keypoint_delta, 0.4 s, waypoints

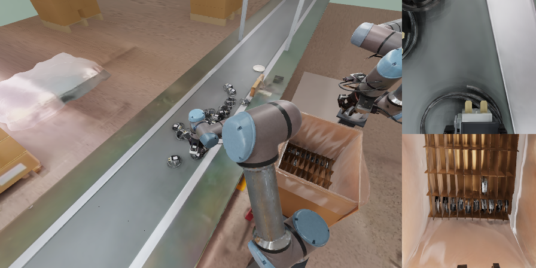R 627 575 625, 19 93 32, -86 0 50, 23. L -31 932 667, 0 100 0, 72 0 -69, 39. Camera 958, -1 75 66, 100 2 0

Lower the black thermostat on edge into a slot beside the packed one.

R500499500503501498495500503 L510460500472500527528500473
